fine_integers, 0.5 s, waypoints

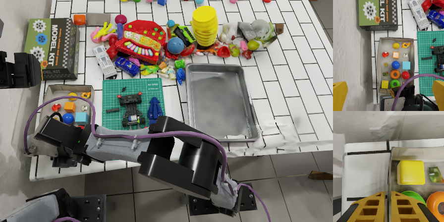R 166 267 34, 6 63 -77, 100 -3 4, 2. L 274 275 305, 47 1 -88, 1 -100 -1, 93. Camera 11 -1 695, 39 -10 -92, -8 -99 8
16613,26705,3427,-18599,-18258,-7099,238,27354,27492,30536,-30381,-155,-7636,9300

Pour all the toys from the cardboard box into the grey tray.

17730,23007,8027,-18685,-18310,-7081,120,27352,27489,30537,-30382,-154,-7637,9300
